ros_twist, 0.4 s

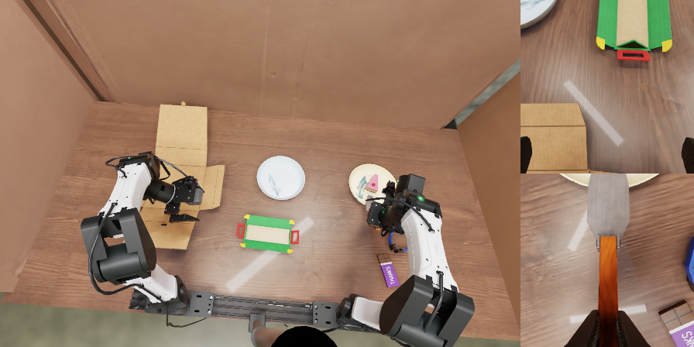R 278 -336 127, 17 -6 -98, -29 -96 0, 11. L 276 228 141, 0 -68 -73, -100 1 0, 90. Camera 17 28 932, 44 2 -90, 8 -100 2

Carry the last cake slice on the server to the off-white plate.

right_twist: {linear: {x: 0.003, y: 0.000, z: 0.003}, angular: {x: 0.00, y: 0.00, z: 0.00}}
right_gripper: {position: 0.000}
left_twist: {linear: {x: 0.000, y: 0.000, z: 0.000}, angular: {x: 0.00, y: 0.00, z: 0.00}}
left_gripper: {position: 0.091}
